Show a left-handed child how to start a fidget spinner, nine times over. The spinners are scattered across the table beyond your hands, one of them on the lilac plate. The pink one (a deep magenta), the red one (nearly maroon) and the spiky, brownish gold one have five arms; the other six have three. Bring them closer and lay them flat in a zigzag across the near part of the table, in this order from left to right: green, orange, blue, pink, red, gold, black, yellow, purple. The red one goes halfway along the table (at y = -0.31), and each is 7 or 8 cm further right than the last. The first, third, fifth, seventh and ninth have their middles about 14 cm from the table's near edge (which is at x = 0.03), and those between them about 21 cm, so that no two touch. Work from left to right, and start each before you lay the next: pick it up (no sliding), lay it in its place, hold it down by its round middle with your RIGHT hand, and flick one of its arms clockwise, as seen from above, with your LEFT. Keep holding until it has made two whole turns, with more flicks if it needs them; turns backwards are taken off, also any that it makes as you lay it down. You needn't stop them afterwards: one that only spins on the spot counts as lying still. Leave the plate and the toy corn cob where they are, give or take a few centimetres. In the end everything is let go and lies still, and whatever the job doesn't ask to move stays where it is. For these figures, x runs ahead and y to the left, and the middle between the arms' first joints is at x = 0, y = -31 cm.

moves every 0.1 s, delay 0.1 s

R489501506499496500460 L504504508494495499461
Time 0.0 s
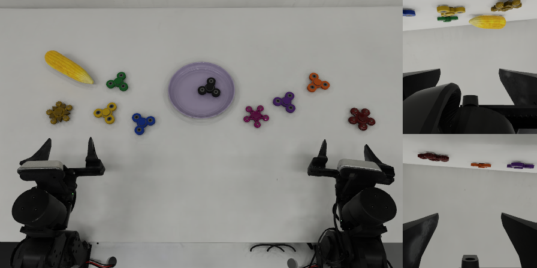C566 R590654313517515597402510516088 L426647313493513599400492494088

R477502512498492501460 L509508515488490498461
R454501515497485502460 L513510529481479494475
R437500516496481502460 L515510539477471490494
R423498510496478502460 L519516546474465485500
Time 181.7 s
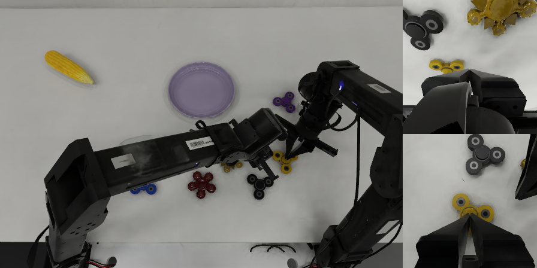C566 R558672306470587462418497558000 L543666313547584526449502586000

R500504501 L498502498
R500504501 L498501499
R500504501 L499501499
R500504501
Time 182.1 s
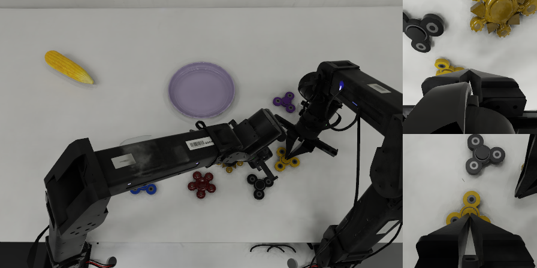C566 R558672306470587462418497558000 L543667313547585525450502586000

R500504501
R500504501
R500504501
R500504501
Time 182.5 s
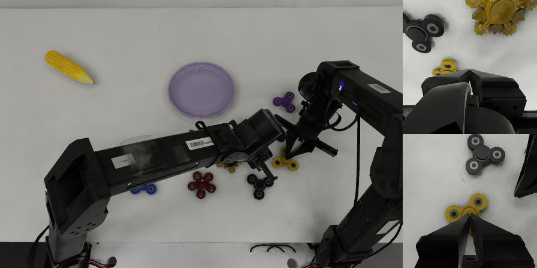C566 R558672306470587462418497558000 L543667312547585525450502587000

R500504501
R500504501
R500504501
R500504501
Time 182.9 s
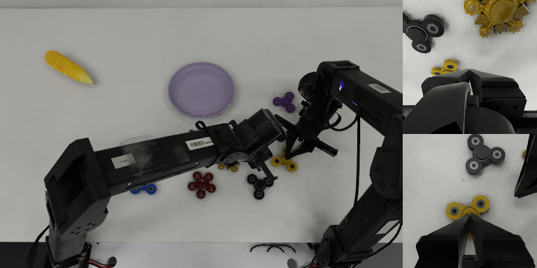C566 R558672306470587462418497558000 L543667312547585525450502587000

R500504501
R500504501
R500504501
R500504501
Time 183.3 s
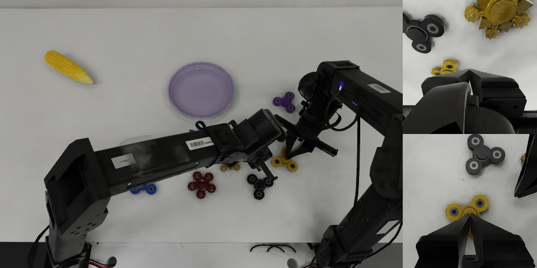C566 R558672306470587462418497558000 L543667312547585525450502587000

R500504501
R500504501
R500504501
R500504501
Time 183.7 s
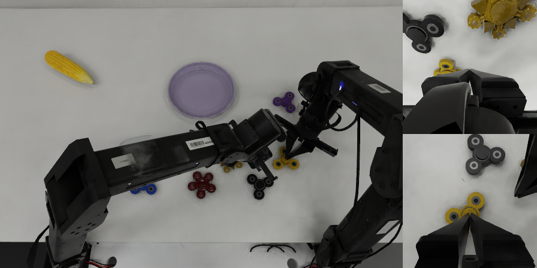C566 R558672306470587462418497558000 L543667312547585525450502587000

R500504501
R500504501
R500504501
R500504501
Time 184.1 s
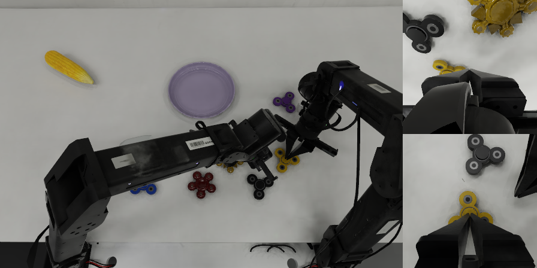C566 R558672306470587462418497558000 L543667312547585525450502587000

R500504501
R500504501
R500504501
R500504501
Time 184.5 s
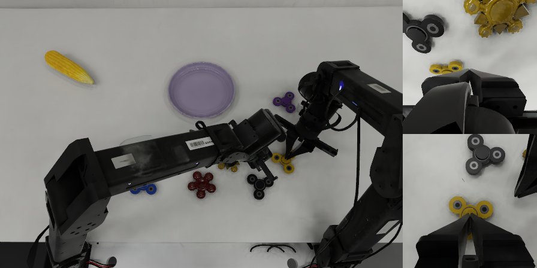C566 R558672306470587462418497558000 L543667312547585525450502587000

R500504501
R500504501
R500504501
R500504501
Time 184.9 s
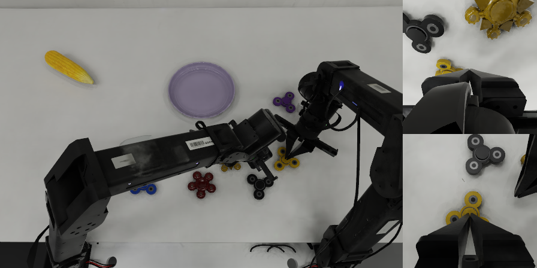C566 R558672306470587462418497558000 L543667312547585525450502587000

R500504501
R500504501
R500504501
R500504501
R500504501
R500504501
R500504501
R500504501
R500504501
R500504501
R500504501
R500504501
R500504501
R500493501 L497495492501504499500
R500482501 L493490485501507499500
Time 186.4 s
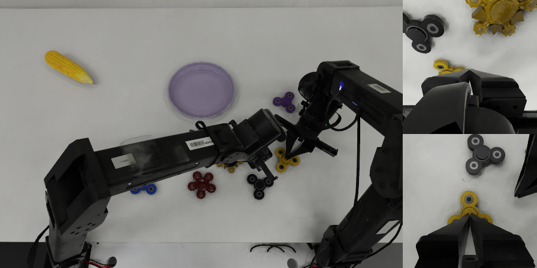C566 R558672306470587462418497558000 L542667312547585525450502587000

R502478505506492496500 L487490466502515496500
R504480508511486492500 L482494449502521494500
R507489517521476488500 L480497440502525493500
R510495524528469486500 L482496443502525493500
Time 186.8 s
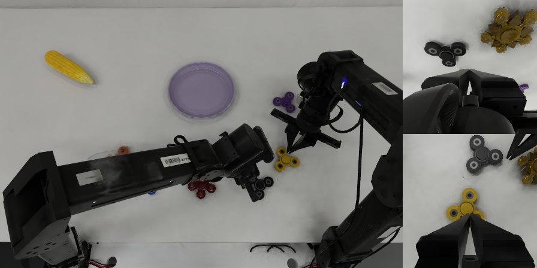C566 R559666309479593468412497548000 L535665298553583516468502595000

R511499532534465488500 L487496457502519494500
R512501536536464490500 L492497470501514495500
R511500539537464495500 L498497485501507497500
R509498540538463499500 L501497495501503498500
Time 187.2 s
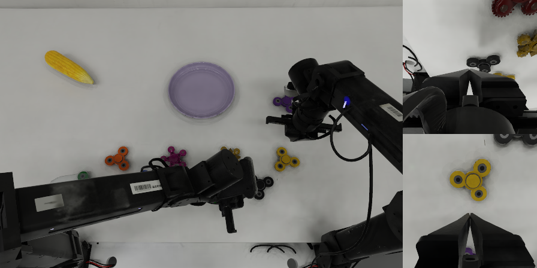C566 R563667318497600503400497507000 L530664283560580504489503599000

R507496539537465503500 L502498498
R506495537536466506500 L502499499
R501495530528473507500 L502499499
R499495523521479506500 L502498499
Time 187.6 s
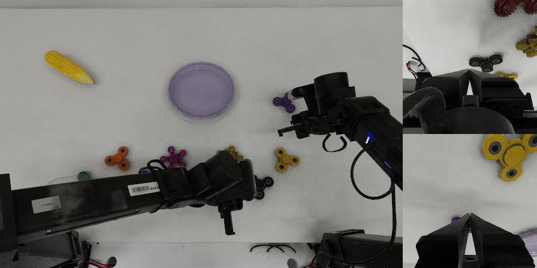C566 R568668330484590540406498467000 L530664282561579504491502600000

R497495515513488503500
R497494509507494501500
R496494506504497501500
R496495505504498501500
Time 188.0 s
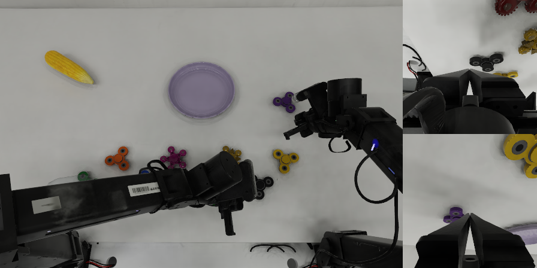C566 R568668333475585547411499455000 L530664282562579504491502600000

R497495505503498501500
R497495505503498501500
R498496504
R499497503
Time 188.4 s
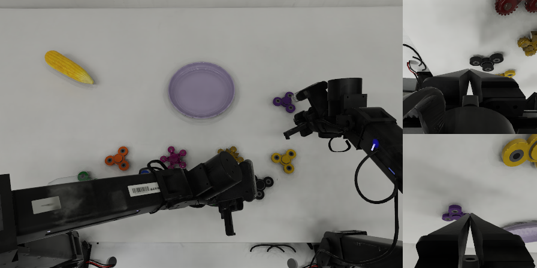C566 R567668334474584548411499454000 L530664282562579504491502600000

R499498502
hold
hold
hold
